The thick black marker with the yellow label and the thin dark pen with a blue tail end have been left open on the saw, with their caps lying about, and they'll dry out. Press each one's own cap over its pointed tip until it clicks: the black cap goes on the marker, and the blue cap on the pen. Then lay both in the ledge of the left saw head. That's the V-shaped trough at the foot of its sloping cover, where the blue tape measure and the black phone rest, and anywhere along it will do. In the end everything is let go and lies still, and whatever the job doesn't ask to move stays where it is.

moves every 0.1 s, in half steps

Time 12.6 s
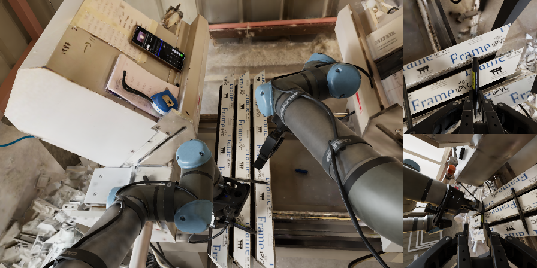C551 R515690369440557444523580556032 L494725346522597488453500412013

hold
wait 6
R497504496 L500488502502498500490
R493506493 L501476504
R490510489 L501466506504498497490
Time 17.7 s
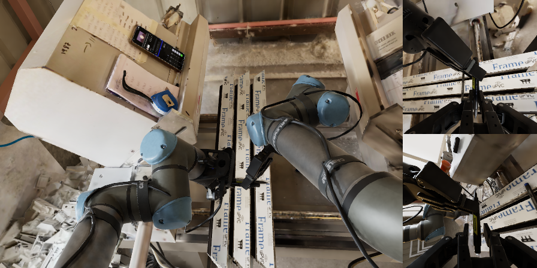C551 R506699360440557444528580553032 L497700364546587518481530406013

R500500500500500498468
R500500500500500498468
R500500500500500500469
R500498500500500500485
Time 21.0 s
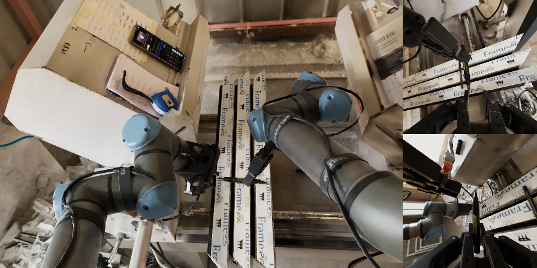C551 R507697361440558445525579555015 L485691362538591515465529411031

R508486513505498505490 L467490499504512512500
R506486513505498505490 L465490500502512514500
R506488513 L465490500502512514500
R508488513503500504490 L467490499504512512500
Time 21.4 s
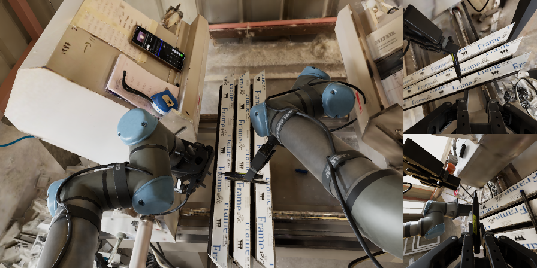C551 R509694363439558446523578558015 L479690362531594514456527414031

R508488513503498504490 L468490501504512512500
R508488511505498505490 L466490502504512512500
R506488513505498503490 L466490502502512514500
R508488511505498503490 L465492500502512512500
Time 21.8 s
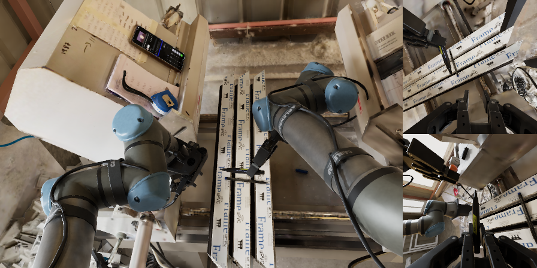C551 R510692366438558447520577560015 L473688362525596514448525419031

R506486513505498503490 L466492502504512512500
R508488513505498505490 L466492502504512512500
R508488513505498505490 L466492502504514513500
R508488513 L466492502502514512500
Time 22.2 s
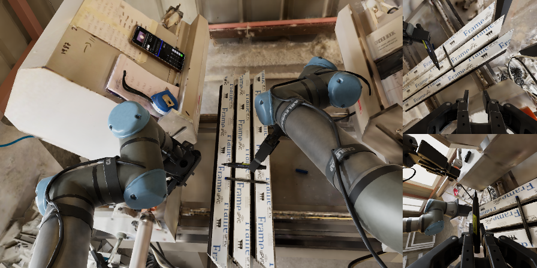C551 R511689368437557448517576563015 L467687362519597514439523424031

R506488511503498504490 L466492502502512512500
R508488513503498504490 L466492504504512512500
R508488513505498505490 L466494504504512513500
R508488513 L466492504504512512500
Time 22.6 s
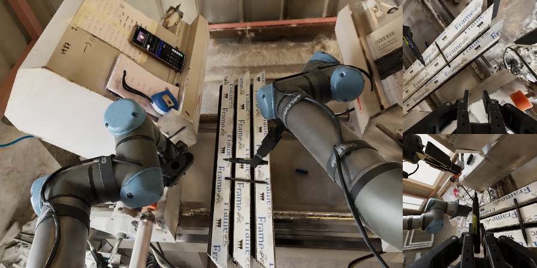C551 R513687370436557448514575565015 L461686363513598515432520430031

R506488511505500503490 L466494502502512512500
R506488513505498503490 L466492504502512512500
R508488513505498505490 L466494504504512513500
R508486513505498505490 L466494506504512513500
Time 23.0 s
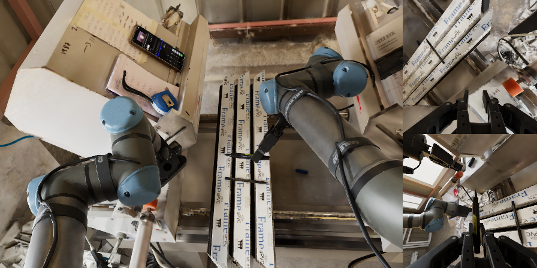C551 R514685372436557449512573567015 L456685364508599515426516435031

R508488511 L466496504504512512500
R506488513503498504490 L466496504502512512500
R506488511503498504490 L468496503502512512500
R506490511505498503490 L470496503502510512500
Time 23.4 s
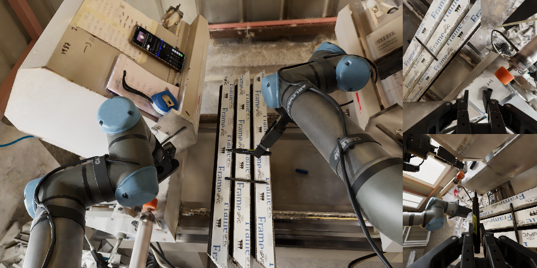C551 R515682374435557450509572569015 L450684364501599517419510442031

R505492507 L476498502501508508500
R506492509503500504490 L478498504503508506500
R505492507 L480500501503508506500
R505492507503498504490 L480498501501506508500
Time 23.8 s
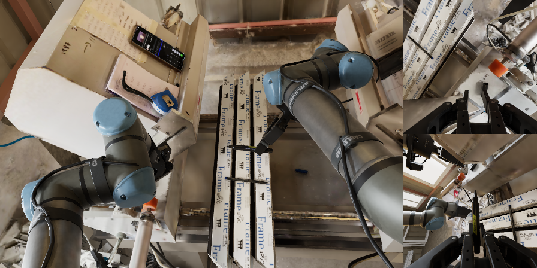C551 R516681375434556451507571570015 L446684365498598519416508446031

R503494506 L482498501501506508500
R503496508 L484498503501506506500
R503496508502500502490 L486498502501506504500
R505496505 L486500500501504504500
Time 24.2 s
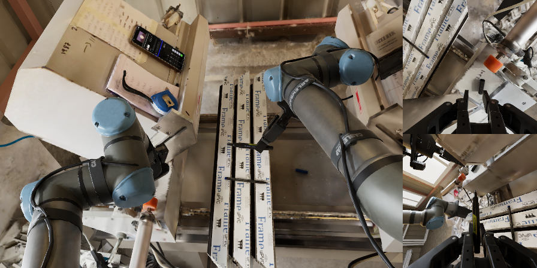C551 R516680376434556450506570571015 L444684366495598519414506449031

R505496503 L488500502501504504500
R503496504 L488500502501504506500
R501496504 L492500499
R501496504500500502490 L492500499
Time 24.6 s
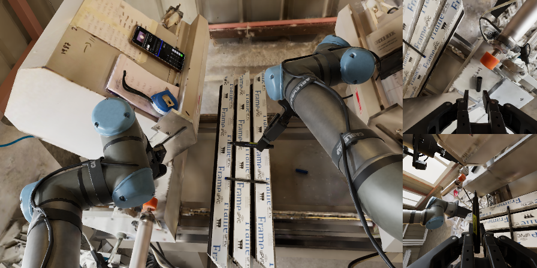C551 R517679377434556451506569572015 L441684366492598520413503451031

R502498502 L494500501500502502500
R503498504 L492500501
R503498504502500502490 L492502501500504502500
R503498504 L494502499
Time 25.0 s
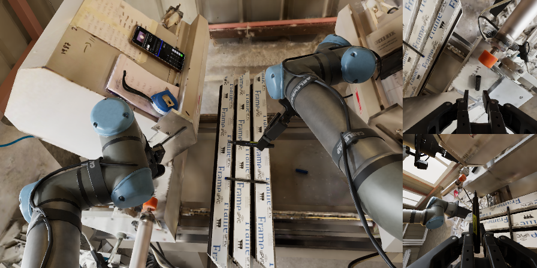C551 R517679377433556451505569573015 L440684366492598520412503453031

L494502499500502502500
R500498502 L494500499500502502500
R500496502 L492500499
R502496502 L494500499501502504500
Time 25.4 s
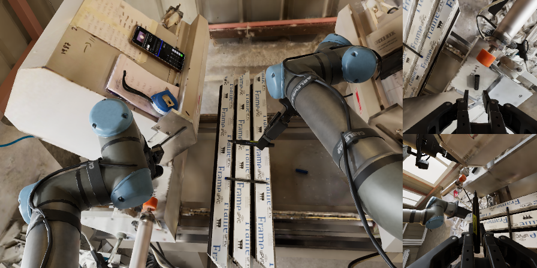C551 R517678378433556451505568573015 L439684366491597521411502454031

R502498502 L494500501
R503498504 L494500501
R501498504500498502490 L494500501500502502500
R501498504 L494500501
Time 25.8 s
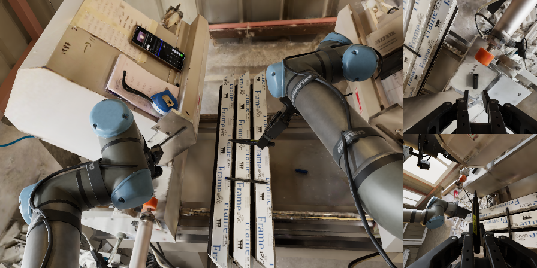C551 R518678378433556451504568573015 L439684367490597521411501455031

L494500499
L496500499
hold
hold
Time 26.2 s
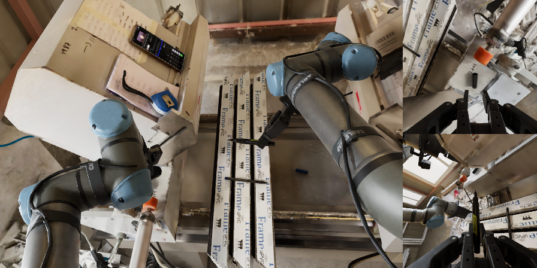C551 R518678378433556451503568573015 L438684367490597521411500455031

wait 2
L500512500
L498524502
L498532502
L498530502
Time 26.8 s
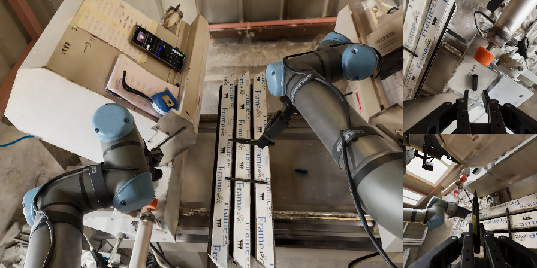C551 R518678378433556451503568573015 L438687367490597521411500455031

L498522502
L498522502
L498520502
L498522500
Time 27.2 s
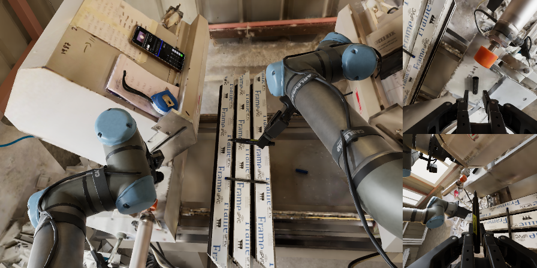C551 R518678378433556451503568573015 L438691368490597521411500455031

L498520500
L498518500
L498516502
L500514500500502500500
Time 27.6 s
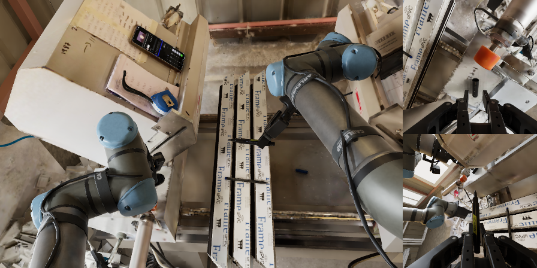C551 R518678378433556451503568573015 L437694368489597521411500455031

L500514500
L500510500
L500510500
L500510500
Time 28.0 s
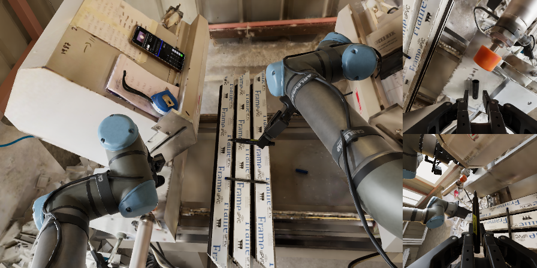C551 R518678378433556451503568573015 L437695368490597521410500456031

L500510500
L500510500
L500510500
L500510500
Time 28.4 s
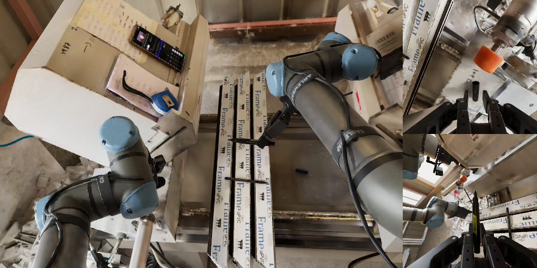C551 R518678378433556451503568573015 L437697368490597521410500456031

L500508500
L500508500
L500506500
L500508500
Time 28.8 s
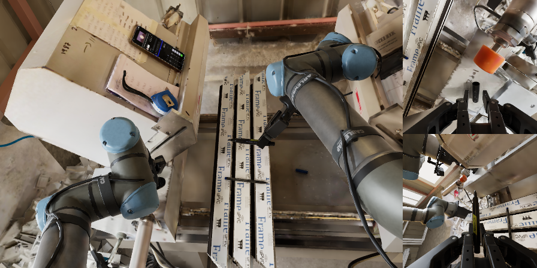C551 R518678378433556451503568573015 L437698368490597521410500456031

L500508500
L500508500
L500506500
L500508500
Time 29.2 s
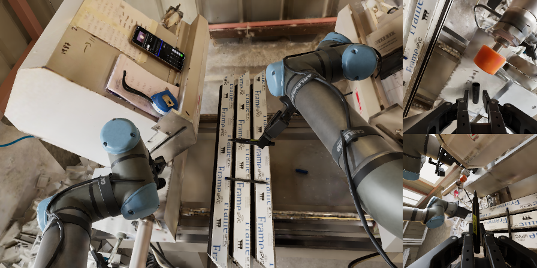C551 R518678378433556451503568573015 L437699369490597521410500456031

L500508500
L500506500
L500504498500500500468
L500504498500500500468
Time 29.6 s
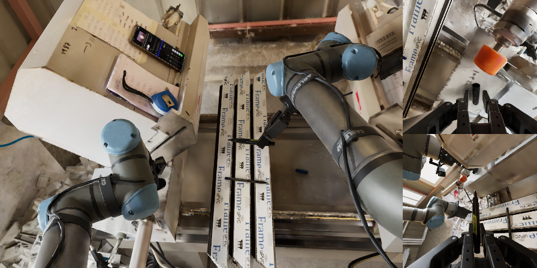C551 R518678378433556451503568573015 L437700369490597521410500456023

L500502498500500500469
L500500500500500500484
L500500500500500500485
L500500500500500500485
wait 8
L504488499
L506476501
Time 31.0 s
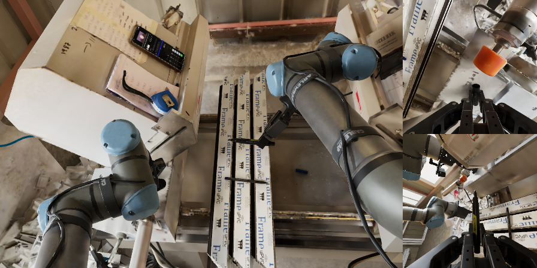C551 R518678378433556451503568573015 L437699368490597521410500456015

L508466501
L508468501502498500490
L514472500504496499490
L522478500504494499490
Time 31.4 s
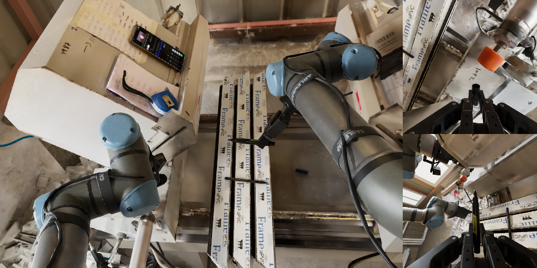C551 R518678378433556451503568573015 L439694368490597522411501455015

L529480501504494499490
L526480500504494499490
L526486500504494497490
L528492499506492497490
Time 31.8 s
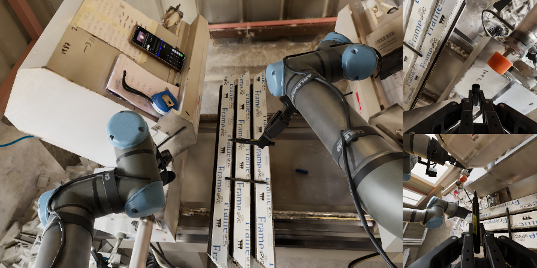C551 R518678378433556451503568573015 L444691368490596524413503451015

L533494501506492497490
L535494500506492497490
L532496499504492497490
L533496501506492497490
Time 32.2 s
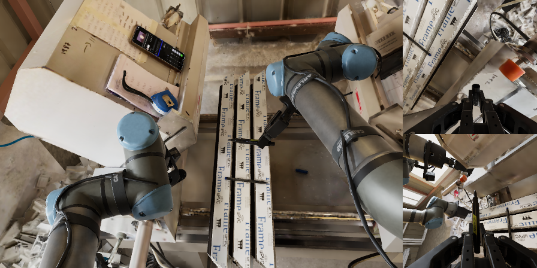C551 R518678378433556451503568573015 L450690368491596527416507446015

L532496499506492499490
L532496499506492499490
L532496499506492497490
L533496501506490497490
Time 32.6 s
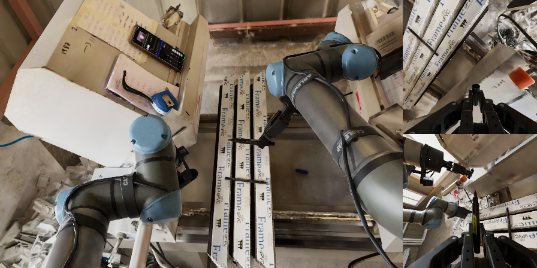C551 R518678378433556451503568573015 L456689368490595530419510442015

L533496501506490497490
L533496501506490497490
L531496503506490497490
L533496503508490497490
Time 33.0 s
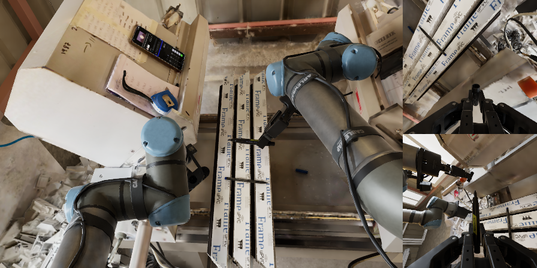C551 R518678378433556451503568573015 L462688369490594533423514437015

L533494505508490497490
L531494503508490497490
L531494505508488497490
L530492507510486496490
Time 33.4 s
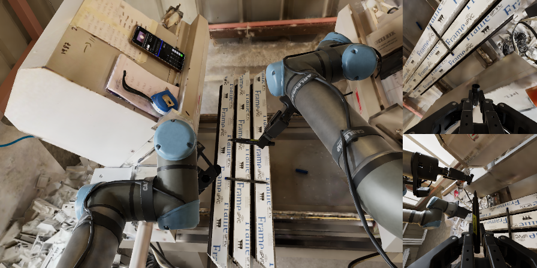C551 R518678378433556451503568573015 L468687370490592537428519433015

L532492509509486494490
L530490507507486495490
L530490509509486494490
L528488512512484496490
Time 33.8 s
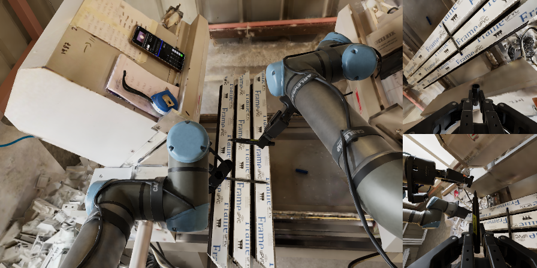C551 R518678378433556451503568573015 L473685371489590541435526428015

L529488514512482496490
L528490512510482496490
L527486514511482494490
L527486516513482494490
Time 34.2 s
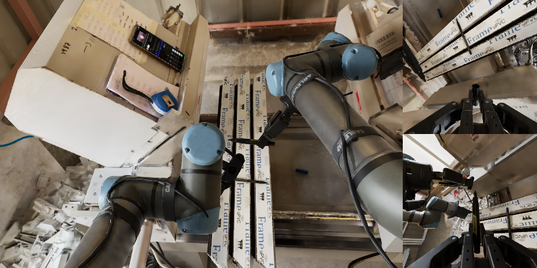C551 R518678378433556451503568573015 L478683373487588546445533423015

L525484516513482494490
L523484518511482494490
L519484517511482494490
L519486517511482494490
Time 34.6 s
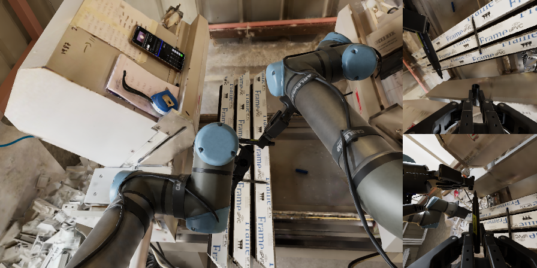C551 R518678378433556451503568573015 L482681376485585551456540420015

L514488514510486496490
L515486518511484494490
L515484520513482494490
L518482523515478493490
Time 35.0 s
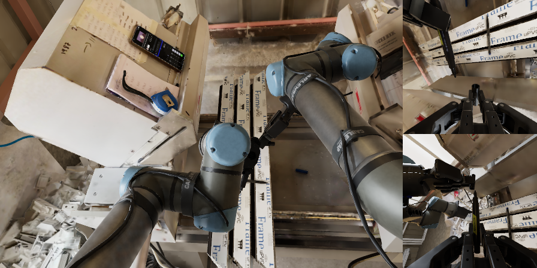C551 R518678378433556451503568573015 L485678380482581555466548419015

L514482524515478493490
L512480526515476491490
L512480524515476491490
L509484519509484494490
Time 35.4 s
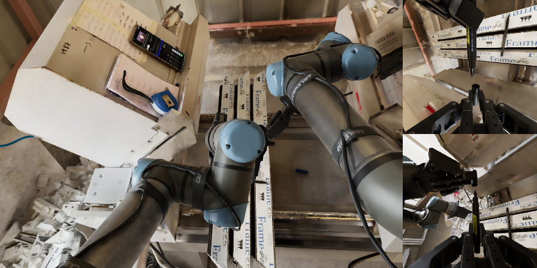C551 R518678378433556451503568573015 L487675384477577560481556420015

L506494509506494499490
hold
hold
hold
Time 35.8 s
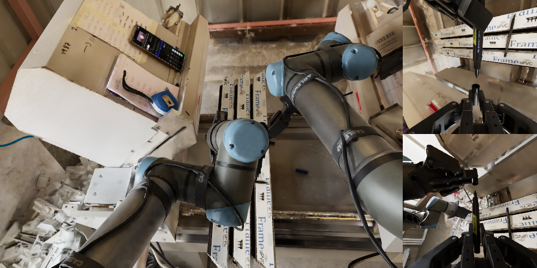C551 R518678378433556451503568573015 L487674385477576561482558421015

hold
R490500502
R480498503
R472498505
R474496504
R476498504
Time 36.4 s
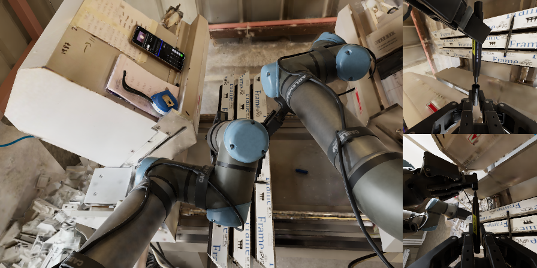C551 R514678379433556451504568573015 L487674385477576561482558420015

R482498503
R482498503
R484498503
R482498503
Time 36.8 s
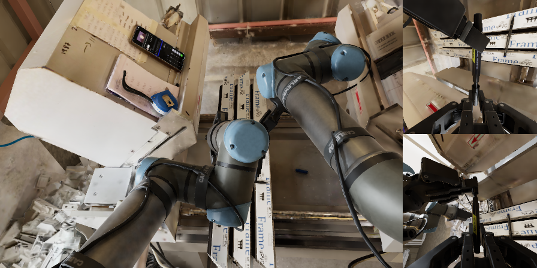C551 R511677379433556451503568573015 L487674385477576561482558420015

R484498503
R486498502
R486498502
R488498502
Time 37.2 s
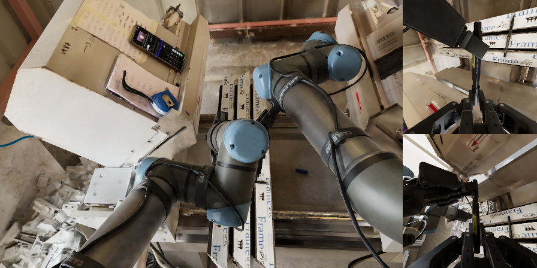C551 R509677380433556451503568573015 L487674385477576561482558420015

R488498502
R490498502
R490498502
R490498502
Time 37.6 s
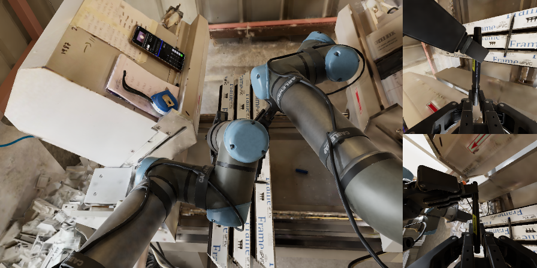C551 R508677380433556451503568573015 L487674385477576561482558421015

R490498502
R492498501
R494498501
R494498501
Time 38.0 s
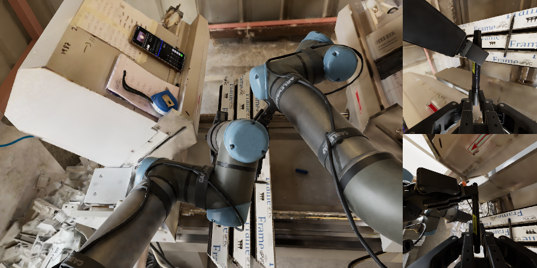C551 R507677380433556451504568573015 L487674385477576561482558421015

R492498501
R492498501
R492498501
R492498501
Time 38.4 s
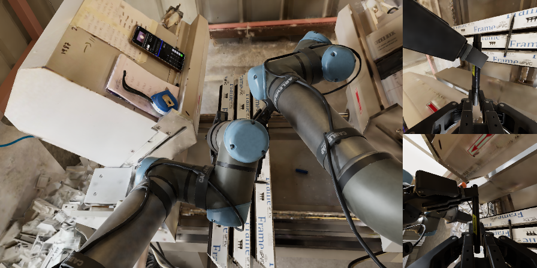C551 R505677380433556451503568573015 L487674385477576561482558421015

R494498501
R492498501
R492498501
R492498501
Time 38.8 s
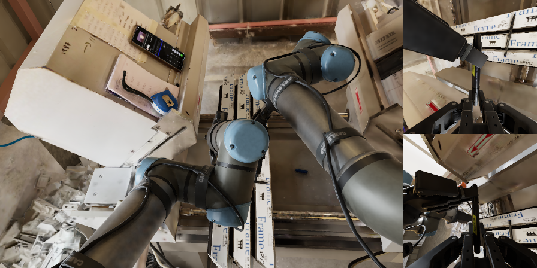C551 R505677380433556451504569573015 L487674385476576561482558421015

R494498501
R494498501
R494498501
R494498501
R494498501
R494498501
R494498501
R494498501
R494498501
R494498501
R494498501
R494498501
R494496501500500502514 L504498499
R494492501500500502513 L504496499
R494490501500500502513 L504492499
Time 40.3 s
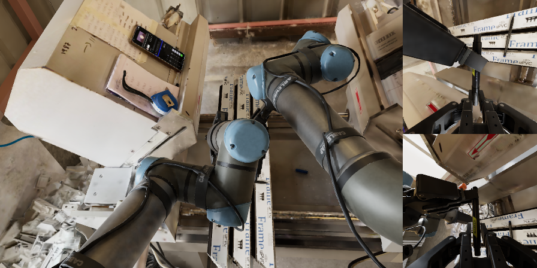C551 R504676381433555451503569573022 L487674385476576560482558420015

R498492498500500500506 L500490500
R500494498 L500490500
R500492498 L500492500
R507486505 L500492502
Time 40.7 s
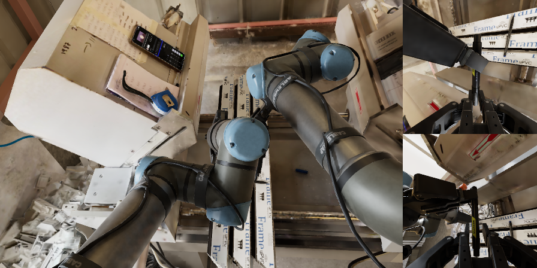C551 R504675381433555451504569573028 L487673384476576560482558420015

R516480512 L500494502
R523478516 L500496502
R523484514
R523484514499502496500 L498488500493512507490
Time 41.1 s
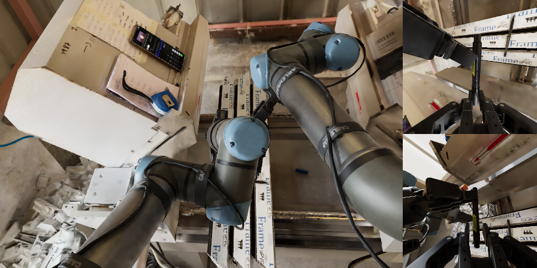C551 R507672383433555451503569573028 L487673385477576560482558420015

R523486516497504494500 L498478500484524515490
R523492514489514486500 L496470501479532522490
R520498513485522480500 L498470502479532522490
R513506506482526475500 L498470502481534521490
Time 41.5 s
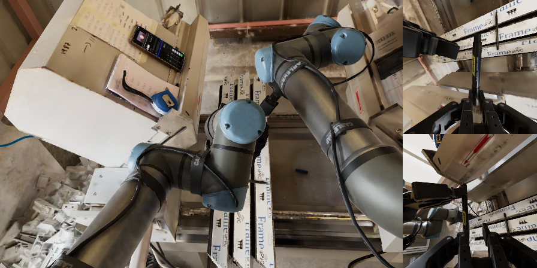C551 R511671386434559454517572567028 L487668385478581555459543420015

R509508503482526475500 L498470502481534521490
R504514499480528475500 L496472501481534521490
R502514500482530475500 L496472503479532522490
R502514498482530477500 L496472503479532522490
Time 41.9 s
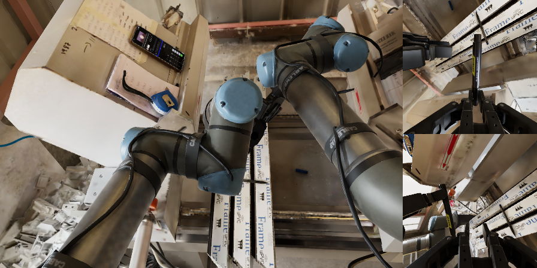C551 R512673386435564458540575552028 L487662385478584549437526427015

R502512498482528477500 L497470505479532522490
R502514498482528479500 L495472505481534521490
R502514498482530479500 L495472507481534521490
R501514496483530481500 L493472507479534522490
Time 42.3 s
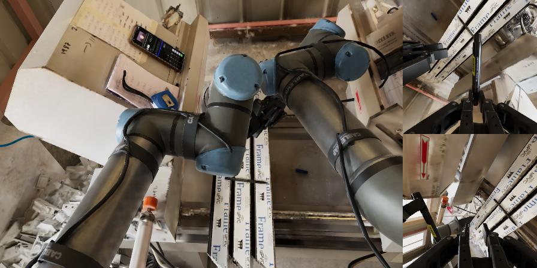C551 R513676386437568463559573534028 L486657386476587544420508441015

R501514496483532481500 L493472509479532522490
R499516496483530481500 L492472513481530521490
R499516496483532481500 L492474515481530521490
R499516496485530482500 L493474517483528519490
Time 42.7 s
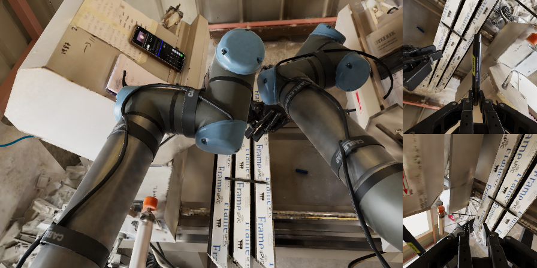C551 R513679386438572467572568513028 L486652388472588538410490458015

R501516496485532484500 L493474517483528519490
R502516498486532486500 L491476520487524516490
R501516496484532487500 L489478522487522516490
R499516496484532487500 L490482524488520512490
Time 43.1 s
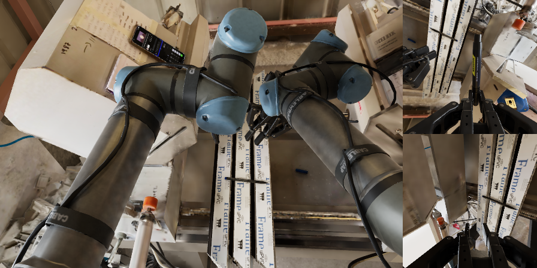C551 R513683386439574473579561490028 L484647391469589534406477474015

R499516496484532487500 L490482526488518512490
R499516496486532486500 L490484528491514510490
R501516496486530488500 L490486528491512510490
R501518494486530488500 L488488528493510507490
